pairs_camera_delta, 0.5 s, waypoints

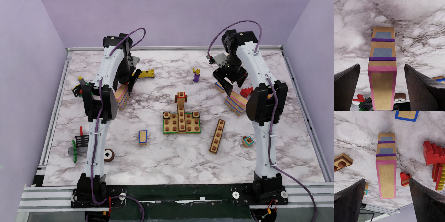R 284 -96 1018, 1 51 86, 77 -55 33, 65. L -197 -96 1072, 0 50 87, 94 29 -16, 65. Camera 944, 0 -50 -87

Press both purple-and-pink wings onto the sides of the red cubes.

R: position x=+1 y=+20 z=+29 rotation rx=+0.5 ry=-0.5 rz=-0.3 grip=-1 | L: position x=+1 y=+22 z=+31 rotation rx=-0.7 ry=+0.1 rz=+0.9 grip=+1
